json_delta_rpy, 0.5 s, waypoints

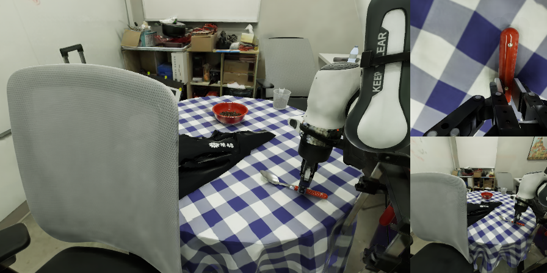R 342 -113 16, -1 2 -100, 5 100 2, 16. Camera 393 414 470, 38 -76 -53, -90 -44 0

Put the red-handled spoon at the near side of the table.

{"arm": {"position": {"x": -1.4, "y": -6.1, "z": -1.2}, "rotation": {"roll": -1.0, "pitch": -0.6, "yaw": 1.5}, "grip": 0.00}}
